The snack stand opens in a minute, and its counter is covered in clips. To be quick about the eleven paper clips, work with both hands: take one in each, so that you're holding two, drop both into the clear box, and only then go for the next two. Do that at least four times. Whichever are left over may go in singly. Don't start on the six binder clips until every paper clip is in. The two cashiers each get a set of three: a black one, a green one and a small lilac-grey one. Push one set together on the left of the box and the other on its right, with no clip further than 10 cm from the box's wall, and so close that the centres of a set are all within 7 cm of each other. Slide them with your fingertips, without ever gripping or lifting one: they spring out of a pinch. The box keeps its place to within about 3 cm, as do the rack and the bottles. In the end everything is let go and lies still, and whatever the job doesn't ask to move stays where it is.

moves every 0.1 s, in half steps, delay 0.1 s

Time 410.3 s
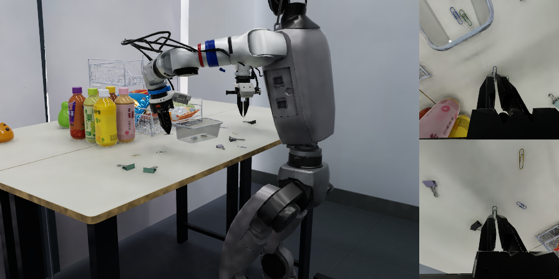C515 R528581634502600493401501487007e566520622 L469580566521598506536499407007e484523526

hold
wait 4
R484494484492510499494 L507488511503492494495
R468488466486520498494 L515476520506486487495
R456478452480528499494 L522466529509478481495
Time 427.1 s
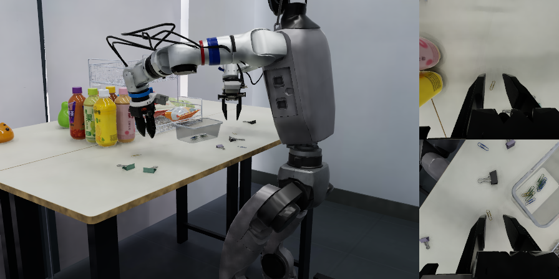C515 R517580607502592460400501498031e560523620 L455580553513598516577500436031e483521518

R509516507504484501500 L478516467489500507500
R507514507504486499500 L482512471489500507500
R505510507504490501500 L484510472491500507500
R503510506504490501500 L482510471489498507500
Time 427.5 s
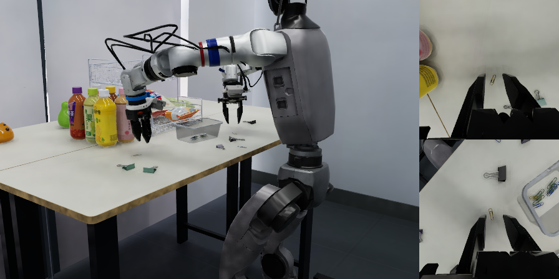C515 R519582607506593463401501486031e558524620 L453583550510599511576500435031e483522519

R501508504504490501500e490492499 L483510474491498505500
R503510504502490500500e488492498 L481508473491498505500
R503508504502490500500 L483510474491498505500
R502506502 L489506478492498503500
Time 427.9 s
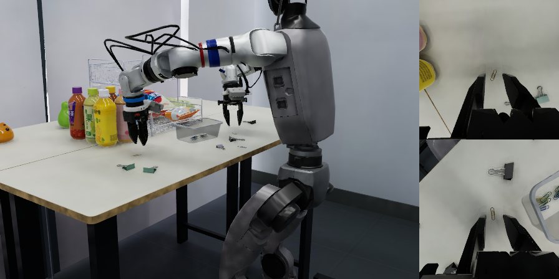C515 R520584608509593466402502479031e557524619 L451584548508599509576500435031e483523520

L492504481494498503500
R497498506 L494502485494498501500
R496496503 L496502487
R496496503 L494502485494496501500
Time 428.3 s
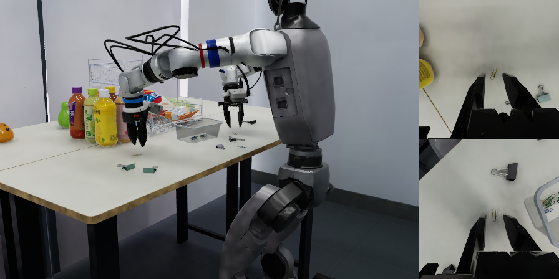C515 R520585608510593465403502476031e556524619 L450585547507599508575500434031e483523520

R497498504 L496502485
L495500489
L497500494
L497498496
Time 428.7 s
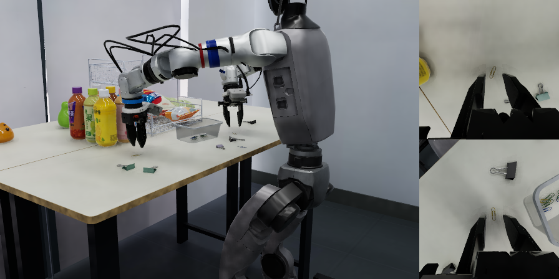C515 R520585608509594466403501477031e556524619 L450585546507600505576498435031e483523520

hold
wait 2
R500516502 L494516499502502500500
R500532502 L492532497
R502536502 L495534495500502500500
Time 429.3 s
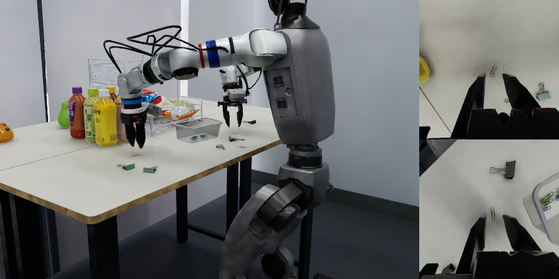C515 R519586608508593465402501478031e556525619 L449586545507600505576498435031e484524521

R506530503 L496526497
R504520503 L498516500
R504516499 L500514498
R504514497500498498490 L501512496500500500491
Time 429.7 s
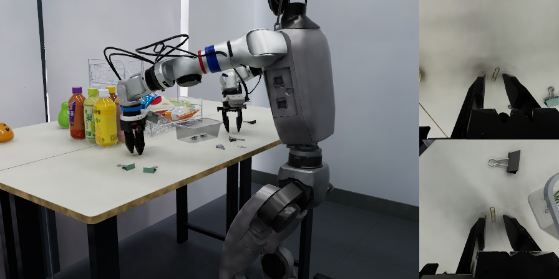C515 R519590609508594466402500478031e554527618 L448590545506600505575499434031e485529526

R506514497500498498490 L504514499500502500491
R504512497500498498473 L504512499500502498473
R503512496498500500478 L506512499500500498477
R503512494498500500491 L506512499498500498490
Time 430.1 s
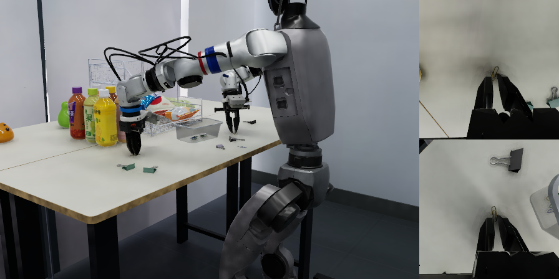C515 R519590609509594466403501477008e554527618 L448591545505600506575501434009e485530528

R503512494498500498494 L508512497498500498494
R503512494500502498494 L508512497499500496494
R505512495500502498494 L508512497499502496494
R505494495 L508492497
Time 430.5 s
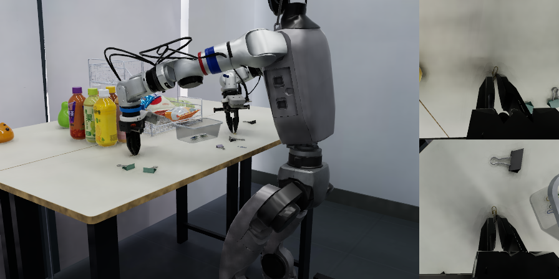C515 R519590609509593466403501476007e554527618 L447591545505600506575501434008e485529527

R505476495 L508474497
R505450493 L511448506e482446435
R499430492 L516428518
R497450490 L519452527
